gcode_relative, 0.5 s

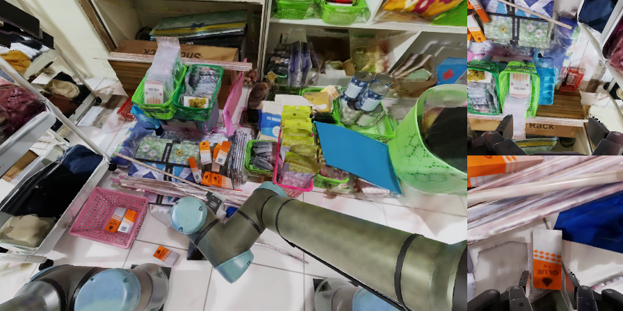R 211 107 42, 14 -3 -99, -47 -88 -4, 45. L 440 441 551, 55 0 -84, -1 100 0, 87. Camera 77 0 750, 51 6 -86, 7 -100 -3

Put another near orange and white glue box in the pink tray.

T1 G91 G1 X2.0 Y-0.1 Z-14.3 A0.0 B0.0 C0.2 S45.5
T2 G91 G1 X0.0 Y0.0 Z0.0 A0.0 B0.0 C0.0 S87.3
